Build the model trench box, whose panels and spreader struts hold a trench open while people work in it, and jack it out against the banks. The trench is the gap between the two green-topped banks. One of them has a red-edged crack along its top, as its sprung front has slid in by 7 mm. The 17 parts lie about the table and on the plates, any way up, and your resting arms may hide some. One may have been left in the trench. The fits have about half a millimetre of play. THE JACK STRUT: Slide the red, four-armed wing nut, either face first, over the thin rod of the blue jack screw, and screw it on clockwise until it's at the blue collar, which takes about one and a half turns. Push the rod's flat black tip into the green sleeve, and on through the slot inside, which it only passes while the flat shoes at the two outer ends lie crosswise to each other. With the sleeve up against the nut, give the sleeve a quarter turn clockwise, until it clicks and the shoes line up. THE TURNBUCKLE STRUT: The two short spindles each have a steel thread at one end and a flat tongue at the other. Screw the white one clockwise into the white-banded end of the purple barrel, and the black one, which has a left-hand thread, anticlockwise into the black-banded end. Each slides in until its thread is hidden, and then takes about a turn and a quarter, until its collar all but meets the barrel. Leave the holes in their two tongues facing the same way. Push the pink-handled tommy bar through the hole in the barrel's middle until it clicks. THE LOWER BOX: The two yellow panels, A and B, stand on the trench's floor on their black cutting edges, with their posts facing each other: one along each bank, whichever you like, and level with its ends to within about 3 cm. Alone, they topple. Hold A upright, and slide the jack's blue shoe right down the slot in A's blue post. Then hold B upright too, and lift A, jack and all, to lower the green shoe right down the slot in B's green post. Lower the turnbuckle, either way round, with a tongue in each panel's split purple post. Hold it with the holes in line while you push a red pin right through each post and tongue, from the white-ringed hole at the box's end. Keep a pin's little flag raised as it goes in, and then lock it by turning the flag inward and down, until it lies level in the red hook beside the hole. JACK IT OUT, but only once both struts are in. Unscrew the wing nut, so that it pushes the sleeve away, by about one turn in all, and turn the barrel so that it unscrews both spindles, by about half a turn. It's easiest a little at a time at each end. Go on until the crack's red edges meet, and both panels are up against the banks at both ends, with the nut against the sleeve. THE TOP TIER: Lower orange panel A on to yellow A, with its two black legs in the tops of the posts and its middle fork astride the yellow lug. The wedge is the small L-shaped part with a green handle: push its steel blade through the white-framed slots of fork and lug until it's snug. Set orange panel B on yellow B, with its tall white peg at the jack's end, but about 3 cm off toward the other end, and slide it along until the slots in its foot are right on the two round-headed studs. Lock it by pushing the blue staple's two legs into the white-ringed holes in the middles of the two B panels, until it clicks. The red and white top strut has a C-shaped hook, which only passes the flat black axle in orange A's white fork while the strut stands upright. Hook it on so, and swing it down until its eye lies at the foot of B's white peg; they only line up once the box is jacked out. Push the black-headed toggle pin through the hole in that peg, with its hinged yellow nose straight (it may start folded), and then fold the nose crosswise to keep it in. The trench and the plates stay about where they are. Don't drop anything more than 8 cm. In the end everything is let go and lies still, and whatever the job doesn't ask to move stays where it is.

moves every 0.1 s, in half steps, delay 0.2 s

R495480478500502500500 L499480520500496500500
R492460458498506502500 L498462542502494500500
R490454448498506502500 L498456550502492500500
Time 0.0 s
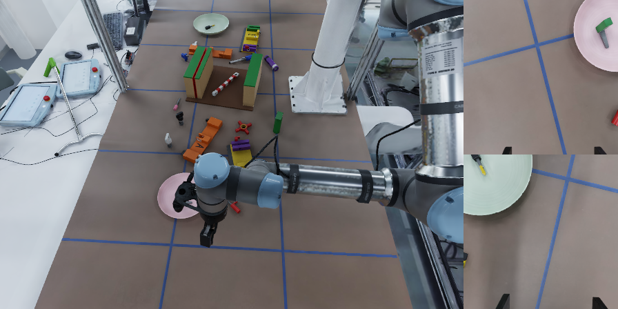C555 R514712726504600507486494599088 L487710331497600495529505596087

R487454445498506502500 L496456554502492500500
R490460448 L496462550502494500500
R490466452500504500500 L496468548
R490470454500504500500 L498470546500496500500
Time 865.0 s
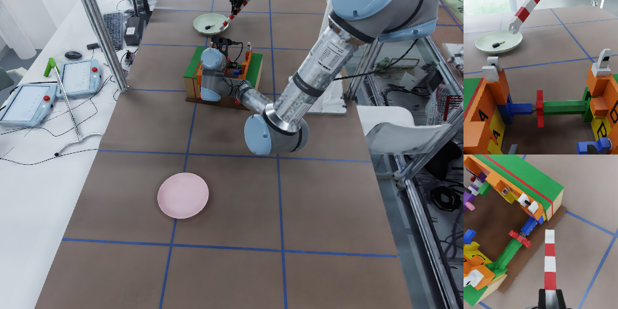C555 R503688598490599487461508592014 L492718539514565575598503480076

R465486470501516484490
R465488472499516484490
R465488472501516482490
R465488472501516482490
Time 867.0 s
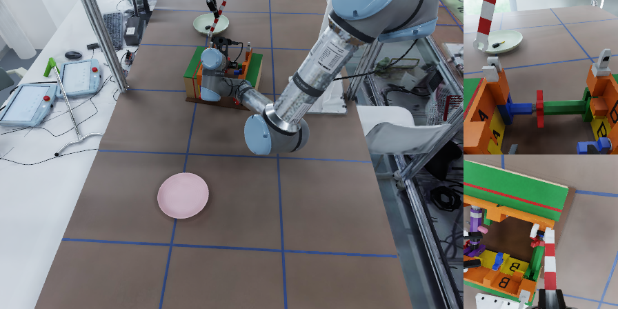C555 R483682581532594488499513599014 L492718539514565575598503480076

R483494485503510478490
R485494487503508478490
R485496487503508478490
R485496487503508478490
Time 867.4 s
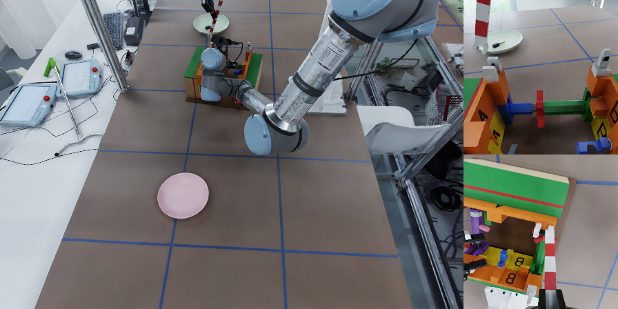C555 R481682578542590488506511599014 L492718539514565575598503480076

R485496487503508478490
R487496489503508482490
R490496490503508482490
R492496490503508484490
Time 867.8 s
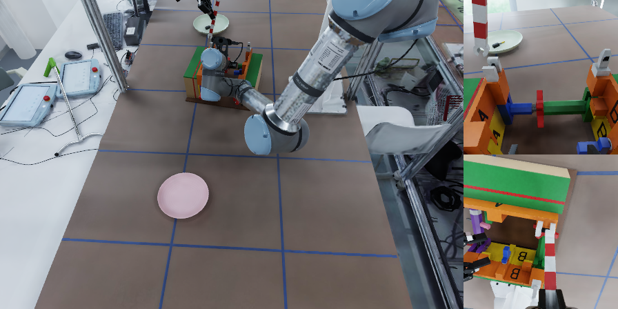C555 R479682577549586487509509599014 L492718539514565575598503480076

R492498492503506484490
R492498492503506484490
R492498492501506486490
R492498494501506486490
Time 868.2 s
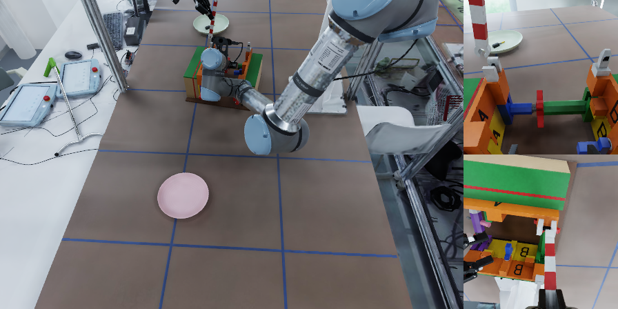C555 R478681576555583487513507599014 L492718539514565575598503480076

R492498494501504488490
R494498494501504488490
R494498494501504488490
R494496494503504488490
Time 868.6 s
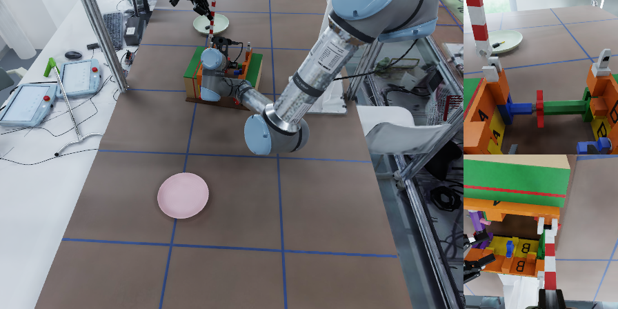C555 R477681575560579486516505599014 L492718539514565575598503480076

R494496494503504488490
R494496494503504488490
R494498494503504488490
R494498494503504486490
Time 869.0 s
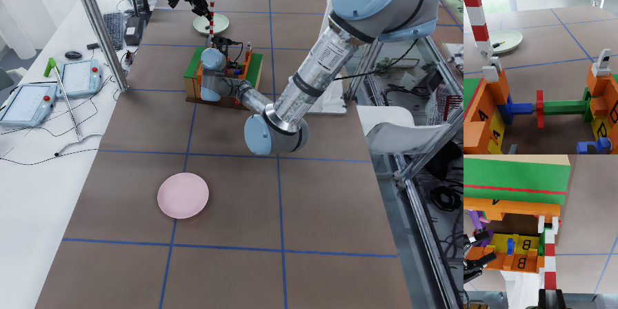C555 R476681574563576486517503598014 L492718539514565575598503480076

R494498494503506486490
R496498496502504490490
R498498498502502494490
hold
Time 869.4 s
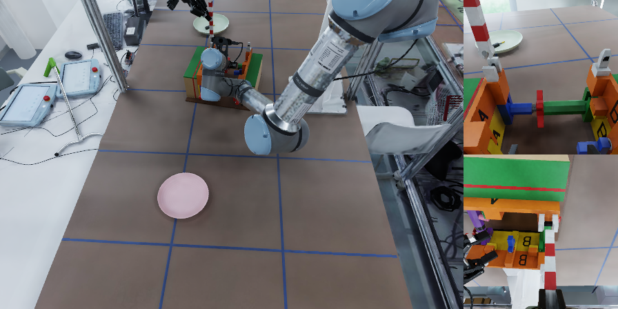C555 R476681573567573486519501598014 L492718539514565575598503480076

hold
hold
hold
hold
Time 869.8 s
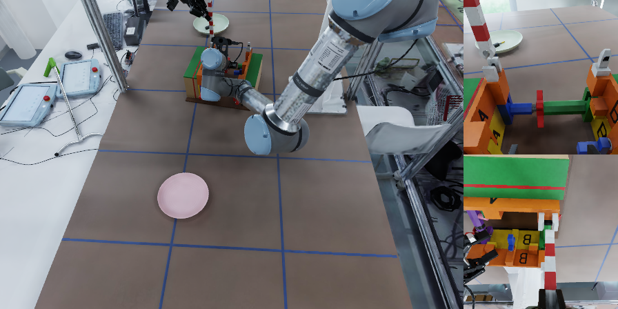C555 R475681573569571486520500598014 L492718539514565575598503480076

hold
R498502498
R498504498500502500490
R498506498
R496508498
R498508498
R498510498
R500510500
R500512500
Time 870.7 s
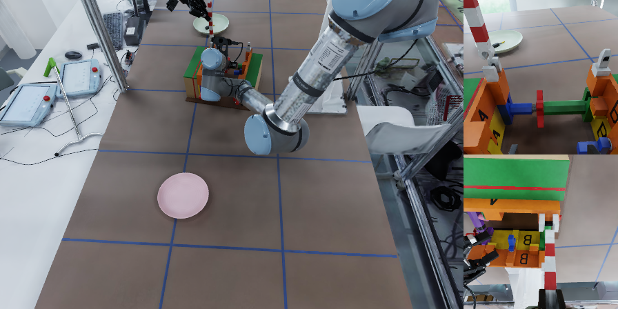C555 R475681573569571486521500598014 L492718539514565575598503480076

R502512500
R502512500
R502512500
R502512500
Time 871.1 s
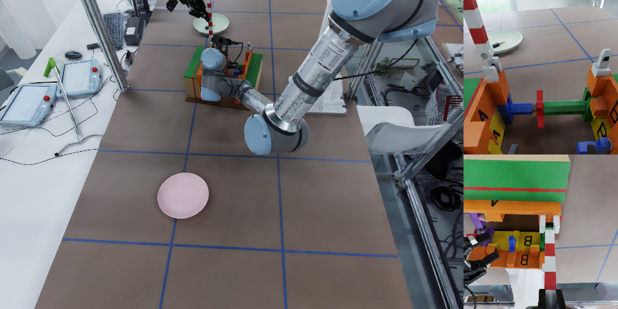C555 R475682573569571486521500598014 L492718539514565575598503480076

R502514502
R502514502
R502512502
R502512502
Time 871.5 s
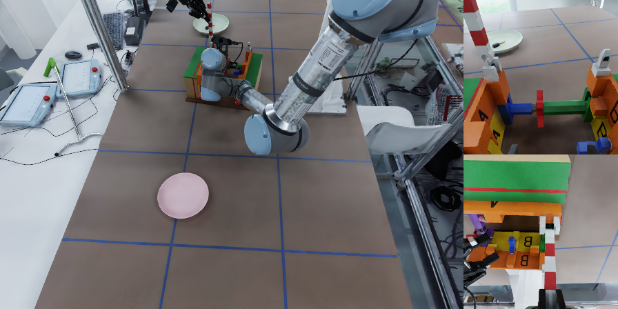C555 R475683573569571486521500598014 L492718539514565575598503480076

R504514500
R504514500
R502512500
R502510500
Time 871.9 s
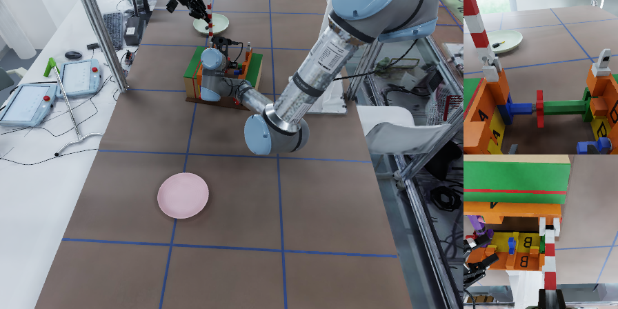C555 R475683573569571486521500598014 L492718539514565575598503480076

R502510500
R502512502
R502510502
R502510502
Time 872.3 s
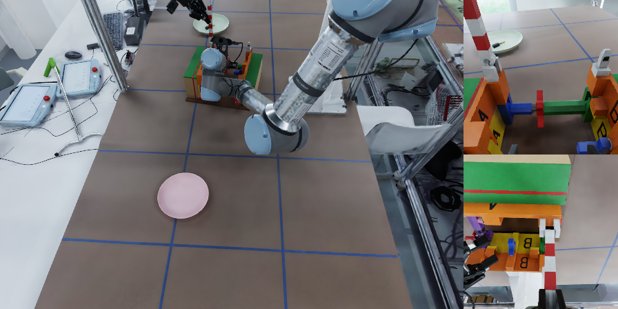C555 R475684573569571486521500598014 L492718539514565575598503480076

R502510500
R502510500
R502508500
R502510500
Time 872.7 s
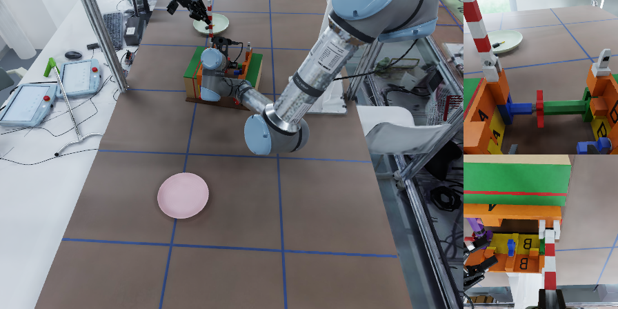C555 R475685573569571486521500598014 L492718539514565575598503480076

R502510500
R500510502
R500512502
R500510502
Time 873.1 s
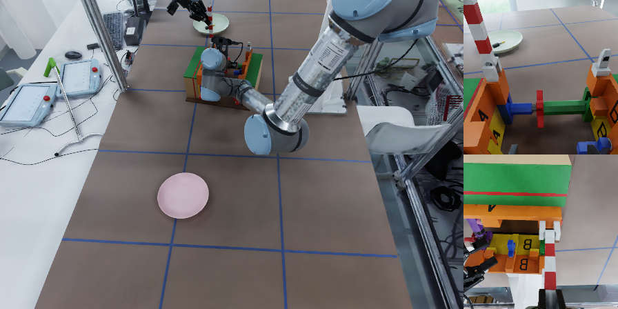C555 R475686573569571486521500598014 L492718539514565575598503480076

R502510502
R502510500
R502510500
R502510500
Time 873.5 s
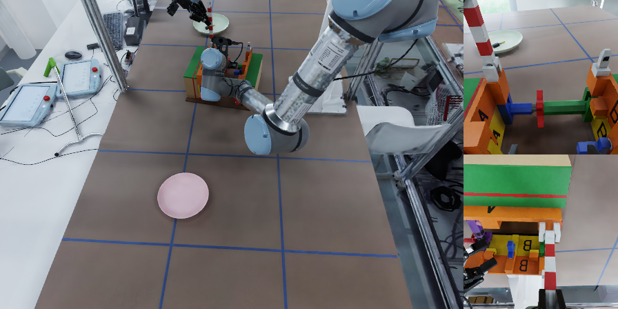C555 R475687573569571485521500598014 L492718539514565575598503480076

R502510500
R502510500
R502510500
R502510502
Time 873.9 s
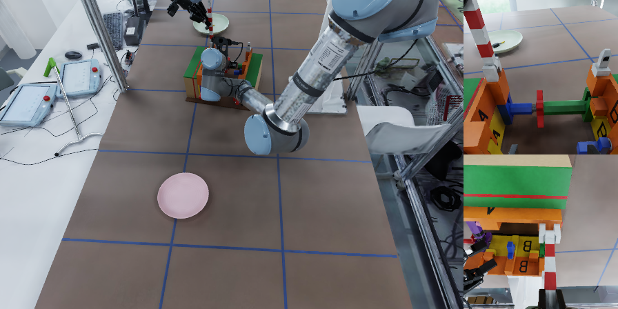C555 R475688573569571486521500598014 L492718539514565575598503480076

R500510502
R500508502
R502506500
R502504500
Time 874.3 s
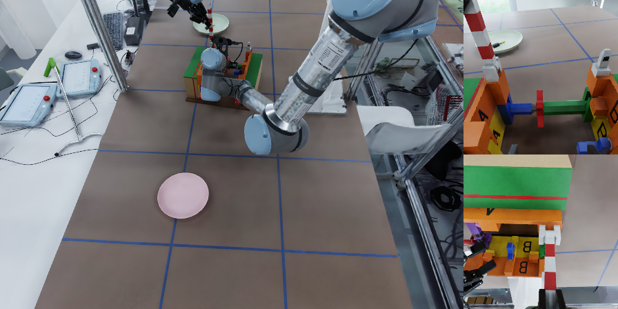C555 R475688573569571486521500598014 L492718539514565575598503480076

R502504500
hold
hold
hold
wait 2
